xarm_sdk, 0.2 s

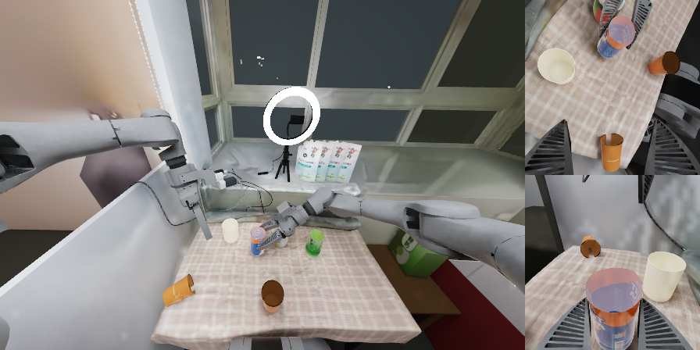R 463 29 97, -20 83 -53, 97 23 0, 70. L 420 220 222, -21 -26 -94, -83 -46 31, 119. Base. Camera 37 24 668, 86 -2 -50, -1 -100 2
right.set_servo_cartesian([463.1, 29.1, 96.8, 179.7, -58.3, 103.6])
right.set_gripper_position(495)
left.set_servo_cartesian([420.0, 220.0, 222.0, 161.8, -6.9, -58.9])
left.set_gripper_position(841)
base.move(0.0, 0.0, 0.0)

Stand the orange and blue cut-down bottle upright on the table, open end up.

right.set_servo_cartesian([463.7, 29.6, 90.7, 179.7, -58.4, 103.6])
right.set_gripper_position(469)
left.set_servo_cartesian([419.9, 220.0, 222.0, 161.8, -6.8, -58.8])
